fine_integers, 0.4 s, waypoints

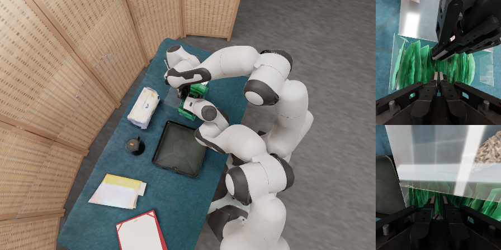R 524 -319 100, -31 27 -91, -3 -96 -28, 12. L 471 -310 101, 35 -39 -85, 1 -91 42, 1. Camera 313 155 1272, 12 -27 -96, -92 -39 0
52381,-31912,9987,-28220,-270,4530,1240,47070,-30956,10081,26697,1181,4778,108

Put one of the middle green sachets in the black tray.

52522,-31624,10705,-28323,-256,4461,1237,47103,-30244,10164,26694,1239,4703,0
